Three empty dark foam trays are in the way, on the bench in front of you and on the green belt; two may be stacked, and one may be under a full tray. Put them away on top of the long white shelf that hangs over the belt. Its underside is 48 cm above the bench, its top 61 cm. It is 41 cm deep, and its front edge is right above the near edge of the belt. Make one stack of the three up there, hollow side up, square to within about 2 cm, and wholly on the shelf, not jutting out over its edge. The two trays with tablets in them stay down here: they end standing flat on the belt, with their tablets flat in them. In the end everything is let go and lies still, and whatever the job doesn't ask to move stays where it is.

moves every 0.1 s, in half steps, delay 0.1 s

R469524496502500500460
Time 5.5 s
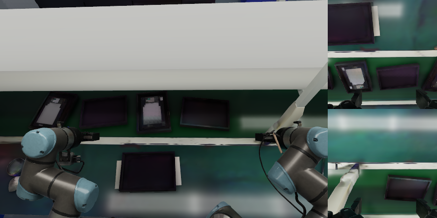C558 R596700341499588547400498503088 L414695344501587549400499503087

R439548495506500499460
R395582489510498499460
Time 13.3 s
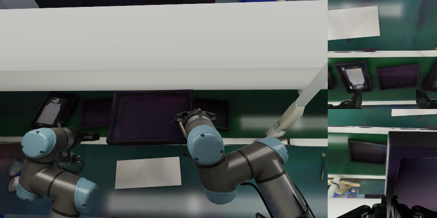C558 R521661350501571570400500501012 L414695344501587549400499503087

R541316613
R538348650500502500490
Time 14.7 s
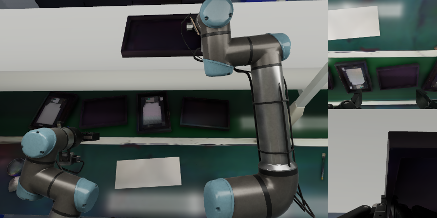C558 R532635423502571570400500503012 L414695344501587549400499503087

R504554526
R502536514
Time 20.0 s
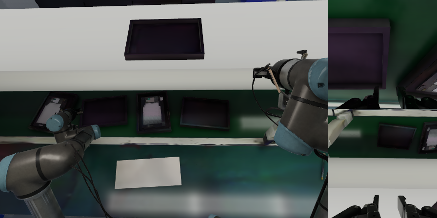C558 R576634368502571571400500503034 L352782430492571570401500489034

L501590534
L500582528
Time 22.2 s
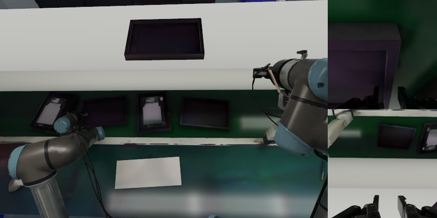C558 R576634368502571571400500503034 L352797436492571570401500489034

hold
L500504500500500500483
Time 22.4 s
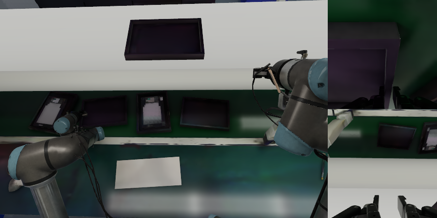C558 R576634368502571571400500503034 L352797436493570571401500490014

L500504500500500500489
L500504500498500500489
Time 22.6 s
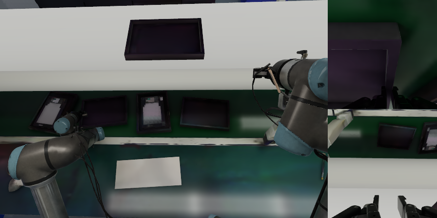C558 R576634368502571571400500503034 L352797436493570571401500490011

L500504500498500500489
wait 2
L500466500
L500428500
L508384485
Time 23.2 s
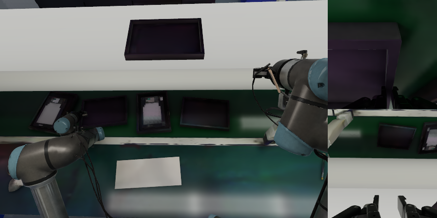C558 R576634368502571571400500503034 L352796436493571570401500490011

L514342474
L535328436
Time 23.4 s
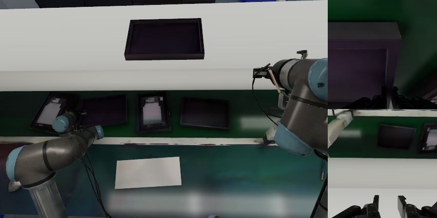C558 R576634368502571571400500503034 L352791435493571570401500490011

L552324403500502500490
L570328370500504500490
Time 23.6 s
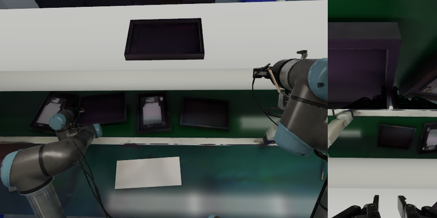C558 R576634368502571571400500503034 L354781432493571570401500490011

L581332349
L587336336502506500490
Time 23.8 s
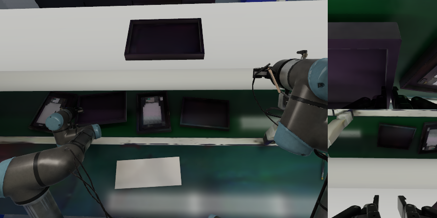C558 R576634368502571571400500503034 L357771425493571570400500490011

L590340329
L590342327
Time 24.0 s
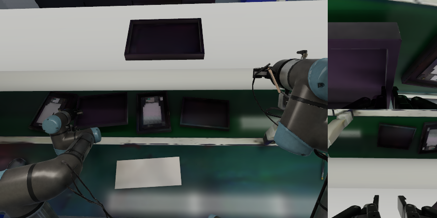C558 R576634368502571571400500503034 L362761416494571570400500491011

L591342325500506500490
L591342325
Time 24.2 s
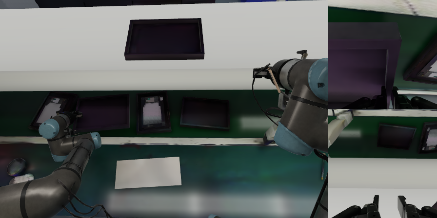C558 R576634368502571571400500503034 L368751405495571570400500492011

L591344325
L592340327500506500490
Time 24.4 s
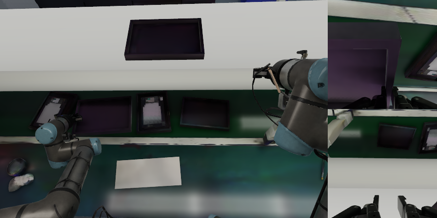C558 R576634368502571571400500503034 L373742395495571570400500493011

L592338331
L594332341
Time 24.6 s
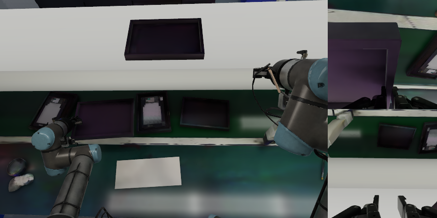C558 R576634368502571571400500503034 L379732385496571570400500494011

L595324349500504500490
L595314365
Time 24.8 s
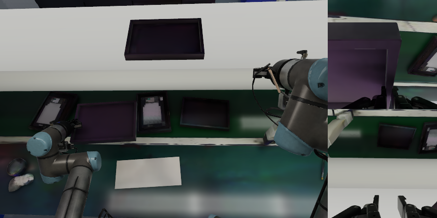C558 R576634368502571571400500503034 L384722376497571570400500495011

L595304377500504500490
L596292395
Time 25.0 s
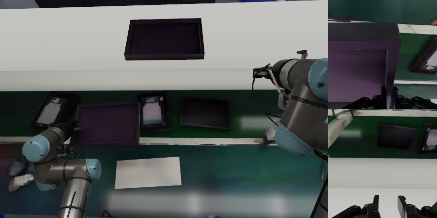C558 R576634368502571571400500503034 L390712367497571570400500496011

L596286409502504500490
L596278427
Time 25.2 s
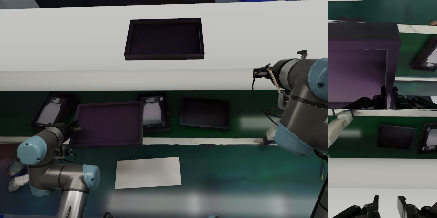C558 R576634368502571571400500503034 L396700361498571570400500497011

L595274444502504500490
L593270458
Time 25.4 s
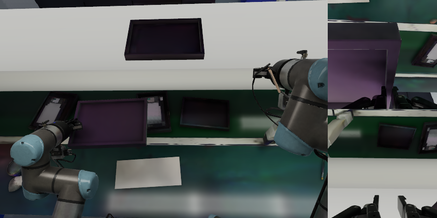C558 R576634368502571571400500503034 L402687357498571570400500497011

L592268468
L595268486500504500490
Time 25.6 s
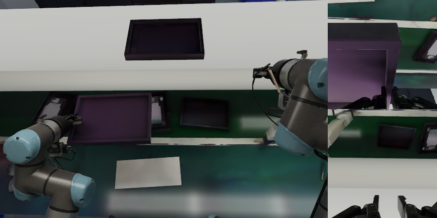C558 R576634368502571571400500503034 L408673355499571570400500498011

L599270500
L607290539
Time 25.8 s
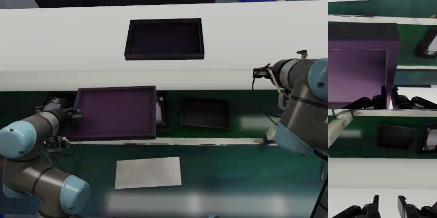C558 R576634368502571571400500503034 L413659354499571570400500499011

L614308574500504500490
L615352621
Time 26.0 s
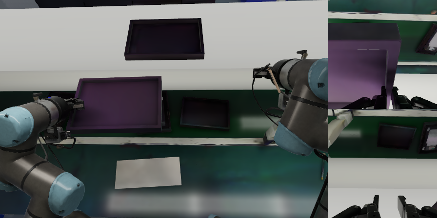C558 R576634368502571571400500503034 L420646355500571570400500499011

L616390657
L612430686
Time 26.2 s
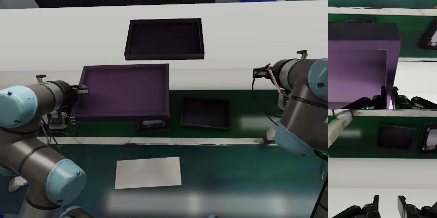C558 R576634368502571571400500503034 L427636362500571570400500500011

L609460704502504500490
L605478717
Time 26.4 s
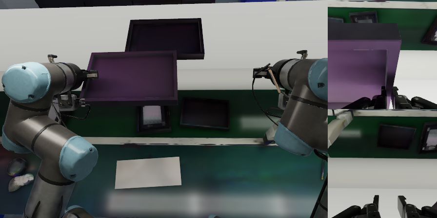C558 R576634368502571571400500503034 L434631373500571570400500501011

L601490722
L598494724
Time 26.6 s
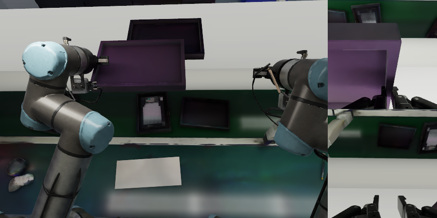C558 R576634368502571571400500503034 L440630386501571570400500501011

L598498726
L592504713
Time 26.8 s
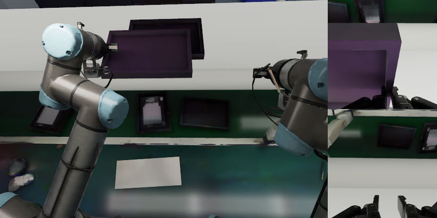C558 R576634368502571571400500503034 L446630399501571570400500502011

L586510702500502500490
L563526654
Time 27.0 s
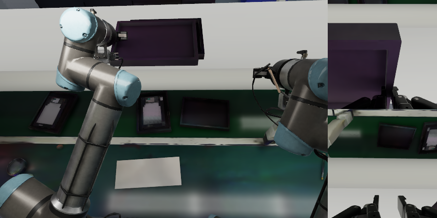C558 R576634368502571571400500503034 L452630413501571571400500502011

L543542613
L524536567
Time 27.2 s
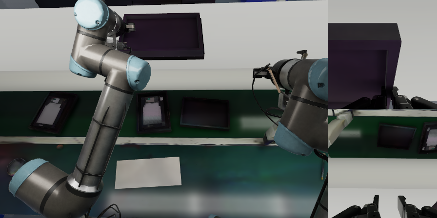C558 R576634368502571571400500503034 L457631423502571570400500502011

L513526536
L507512517
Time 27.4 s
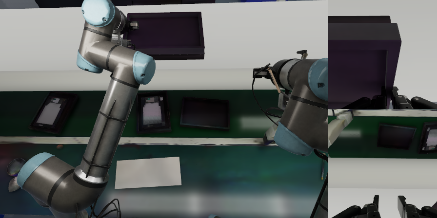C558 R576634368502571571400500503034 L458634428502571570400500503011

L503506506
hold
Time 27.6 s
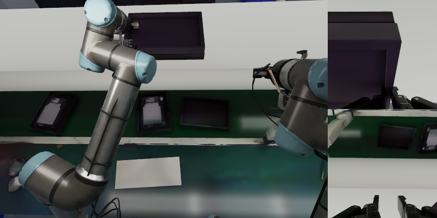C558 R576634368502571571400500503034 L459635430502571570400500503011

hold
hold
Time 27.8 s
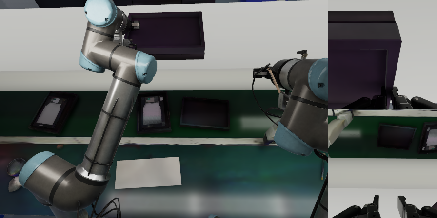C558 R576634368502571571400500503034 L459635430502571571400500503011

hold
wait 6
R502538502 L500498498500500500523
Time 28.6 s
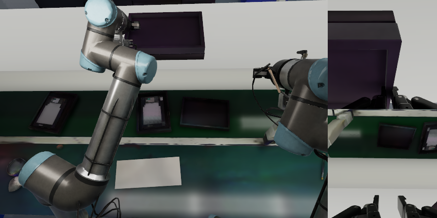C558 R576634368502571571400500503034 L459635430502571571400500503011

R505578503502502500500 L500500498500500500523
R509634507 L498470486500500500523
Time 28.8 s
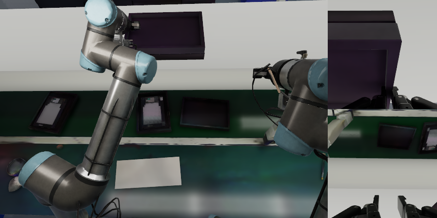C558 R577635368502571570400500503034 L459635430502571571400500503011

R511678508504504499500 L494442475500500500523
R516710510504506499500 L465434438500500500511
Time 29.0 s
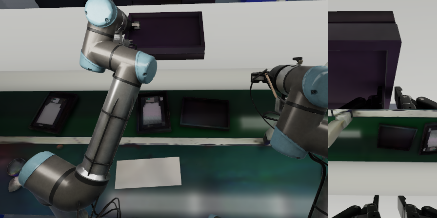C558 R577642369502571571400500503034 L459635430502571570400500503029

R516730510504506499500 L438436406
R517738518504506499500 L405454375
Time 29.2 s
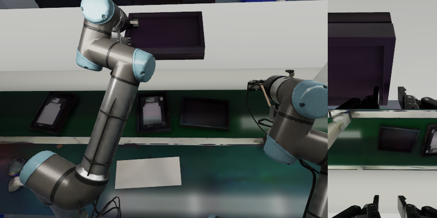C558 R578654369503570571400500504034 L458631427502571570400500503034

R518742524504506501500 L379468350
R517742536504506501500 L363482336
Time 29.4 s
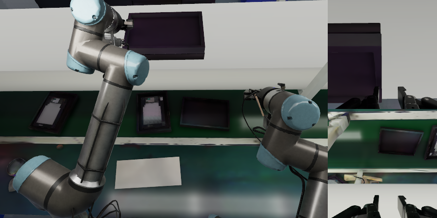C558 R579668370504569572400500505034 L453628420502571570400500503034

R517740546502506502500 L356490329
R517738560502506500500 L351494326
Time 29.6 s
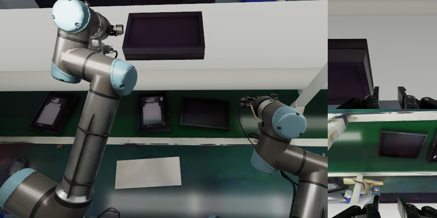C558 R580682373505569572400500506034 L445627411502571570400500503034

R517736572 L351496324
R517730586504504499500 L353498328
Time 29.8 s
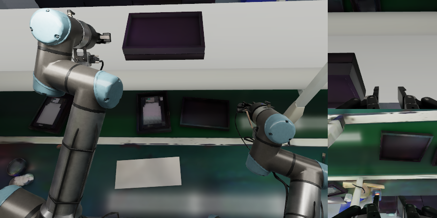C558 R581696376505569573400500508034 L436626401502571570400500503034

R518724596504504499500 L356498329
R518720607504506499500 L375498351
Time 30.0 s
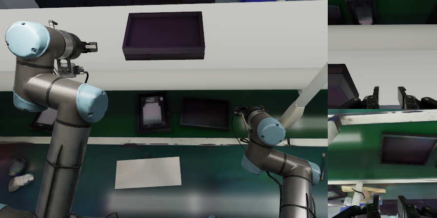C558 R582710381506568573400500508034 L427626391502571570400500503034

R519716614504506499500 L392498370
R518712621504506499500 L426500410
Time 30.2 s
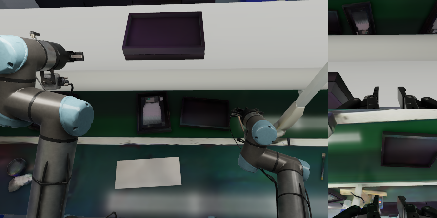C558 R584723388507567573400500509034 L419626381502571570400500503034

R518712625504506499500 L453500442
R516710625 L475498467
